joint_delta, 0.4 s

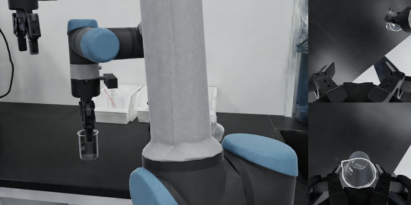R joints -143 -80 115 -125 -90 102, 310 114 96, -1 0 -100, -91 -42 1, 52. L joints -204 -116 111 -86 -90 18, 340 285 316, 2 0 -100, -67 -74 -1, 85. Camera -535 -212 411, 95 16 -25, 17 -99 0

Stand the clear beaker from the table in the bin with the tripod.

R489488482527500489460
